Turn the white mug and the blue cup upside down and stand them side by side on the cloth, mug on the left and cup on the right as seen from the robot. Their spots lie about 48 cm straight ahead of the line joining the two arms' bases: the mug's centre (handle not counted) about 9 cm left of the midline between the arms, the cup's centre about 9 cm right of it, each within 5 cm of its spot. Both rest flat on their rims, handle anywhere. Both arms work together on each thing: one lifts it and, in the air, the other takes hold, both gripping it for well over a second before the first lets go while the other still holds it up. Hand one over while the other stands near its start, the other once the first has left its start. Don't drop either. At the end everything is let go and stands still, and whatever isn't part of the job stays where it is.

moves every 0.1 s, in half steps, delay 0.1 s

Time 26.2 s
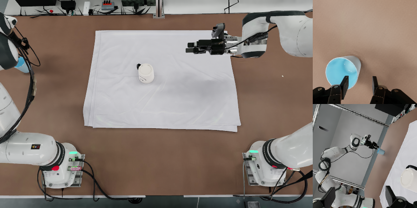C569 R528689392400505499505593537089e622602311 L295735414487599493583515554046e363617328

L496480488500504494500
L498482486500502494500
L502484486
L506486490
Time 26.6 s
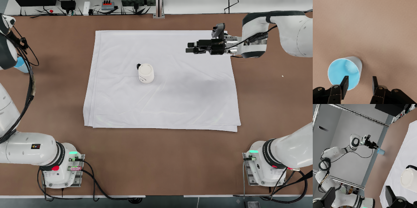C569 R528689392400505499505593537089e622602311 L294733413489599493583513553046e362616327

L508492492
L508498496
L506504496
L504506496
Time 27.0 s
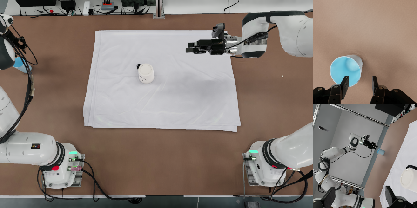C569 R528689392400505499505593537089e622602311 L295732413490599493584512553046e362615326

L502506496
L500502498
hold
hold
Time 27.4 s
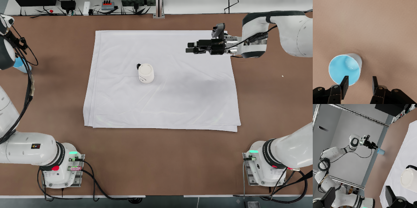C569 R528689392400505499505593537089e622602311 L295732412490599493584512553046e362615326

hold
L496504500
L494512500
L490536496
L486560494
L482580496
L480594498
